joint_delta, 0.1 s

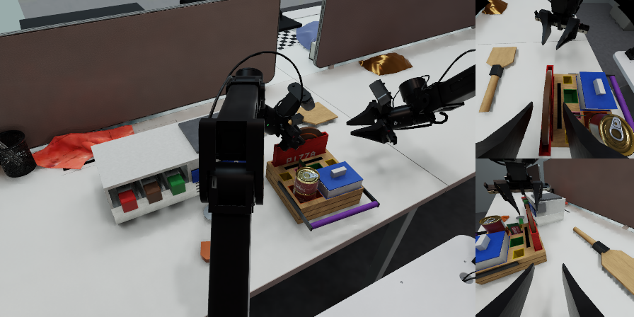R joints -19 109 60 -9 -71 -58, 407 -260 105, 44 86 -28, 89 -45 0, 43. L joints -31 134 125 -49 41 53, 419 -83 128, -6 -77 -63, -100 8 0, 45. Camera -113 349 631, 68 -35 -65, -45 -89 0

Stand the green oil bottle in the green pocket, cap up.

R500500500500500500501 L501497502499505499501
